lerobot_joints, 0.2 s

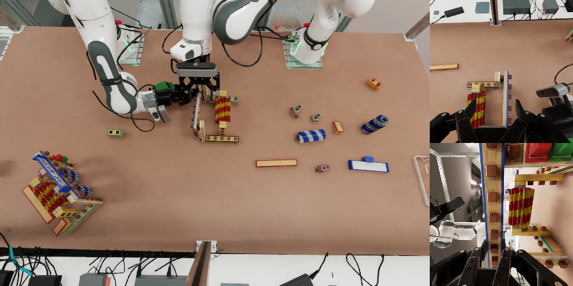R joints 43 31 -17 -132 108 87 -71, 352 -59 174, -20 98 0, -1 0 -100, 32. L joints -48 20 -11 -101 34 129 -78, 429 -34 258, 44 1 -90, -3 -100 -3, 80. Camera 839 24 935, -32 0 -95, -1 100 0
{"right_j1.pos": 43.2, "right_j2.pos": 31.2, "right_j3.pos": -16.7, "right_j4.pos": -132.2, "right_j5.pos": 108.4, "right_j6.pos": 87.5, "right_j7.pos": -71.2, "right_grip.pos": 36, "left_j1.pos": -48.0, "left_j2.pos": 20.4, "left_j3.pos": -11.4, "left_j4.pos": -101.4, "left_j5.pos": 33.9, "left_j6.pos": 129.4, "left_j7.pos": -78.0, "left_grip.pos": 91}

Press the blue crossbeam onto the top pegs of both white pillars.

{"right_j1.pos": 43.2, "right_j2.pos": 31.2, "right_j3.pos": -16.7, "right_j4.pos": -132.2, "right_j5.pos": 108.4, "right_j6.pos": 87.4, "right_j7.pos": -71.3, "right_grip.pos": 0, "left_j1.pos": -48.2, "left_j2.pos": 25.4, "left_j3.pos": -9.7, "left_j4.pos": -97.3, "left_j5.pos": 36.5, "left_j6.pos": 132.1, "left_j7.pos": -79.1, "left_grip.pos": 91}
